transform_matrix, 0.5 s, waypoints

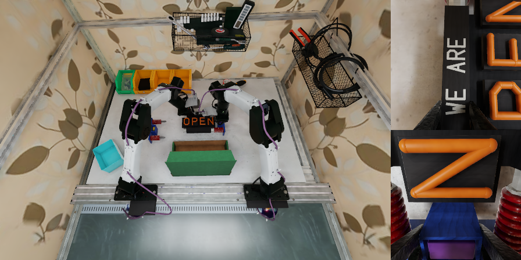R 376 -113 64, 0 2 -100, 100 1 0, 44. L 428 41 68, 1 -57 -82, -100 -1 0, 24. Camera -114 -4 840, 49 3 -87, 0 -100 -4
right matrix: -0.010 1.000 -0.002 0.376 1.000 0.010 0.020 -0.113 0.020 -0.002 -1.000 0.064; gripper: 0.044
left matrix: 0.004 -1.000 0.007 0.428 -0.824 -0.007 -0.566 0.041 0.566 -0.004 -0.824 0.068; gripper: 0.024

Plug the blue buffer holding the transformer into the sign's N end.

right matrix: -0.001 1.000 -0.009 0.377 1.000 0.001 0.013 -0.114 0.013 -0.009 -1.000 0.067; gripper: 0.000
left matrix: 0.004 -1.000 0.007 0.429 -0.819 -0.007 -0.574 0.040 0.574 -0.003 -0.819 0.070; gripper: 0.034
